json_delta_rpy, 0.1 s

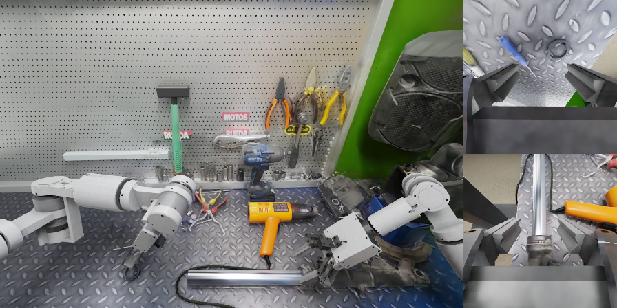R 426 -192 86, 0 62 -78, 100 -1 0, 60. L 489 286 71, 12 53 -84, -98 19 -2, 72. Base. Camera 103 -1 681, 83 0 -56, 0 -100 0

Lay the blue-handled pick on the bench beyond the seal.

{"right": {"position": {"x": 0.5, "y": -2.1, "z": 9.5}, "grip": 0.81}, "left": {"position": {"x": 13.5, "y": 0.1, "z": 9.1}, "rotation": {"roll": -2.5, "pitch": 0.1, "yaw": 1.5}, "grip": 1.00}}
